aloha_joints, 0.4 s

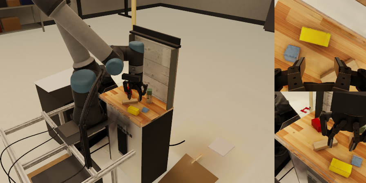R joints -219 -106 154 -136 -95 112, 255 -61 70, -9 -4 -100, -48 88 1, 50. Camera -397 -818 713, 57 64 -52, 75 -66 0
[-3.823, -1.845, 2.683, -2.366, -1.652, 1.962, 0.58]

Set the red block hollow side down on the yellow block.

[-3.368, -1.641, 2.579, -2.503, -1.585, 1.782, 0.59]
